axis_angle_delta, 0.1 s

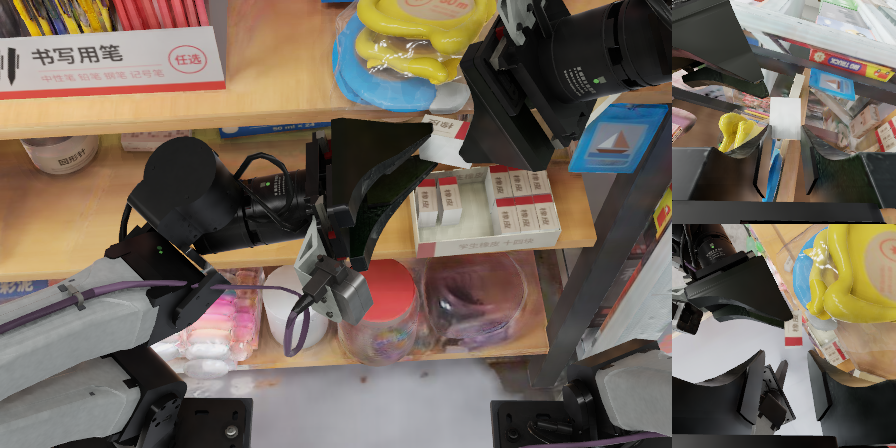R 150 -85 332, 28 70 -66, 90 -43 -7, 47. L 159 -39 281, 8 -98 19, -17 -20 -97, 30. Camera -249 6 853, 51 4 -86, 2 -100 -3

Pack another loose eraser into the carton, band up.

right position: 0.2 0.2 -0.1; gripper: 4.8
left gripper: 2.0
